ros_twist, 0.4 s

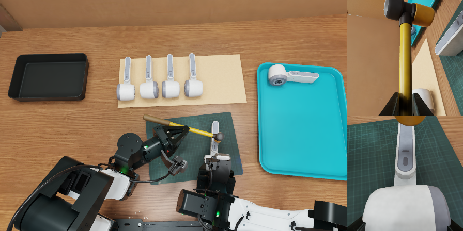R 185 -70 39, 78 -9 -63, -12 -99 0, 51. L 273 19 118, 51 -84 -17, -22 7 -97, 13. Camera 65 39 801, 35 2 -94, -1 -100 -2

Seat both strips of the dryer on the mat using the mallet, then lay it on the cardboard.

right_twist: {linear: {x: 0.000, y: 0.000, z: 0.000}, angular: {x: 0.00, y: 0.00, z: 0.00}}
right_gripper: {position: 0.041}
left_twist: {linear: {x: -0.010, y: 0.004, z: -0.052}, angular: {x: 0.07, y: 0.19, z: 0.00}}
left_gripper: {position: 0.000}
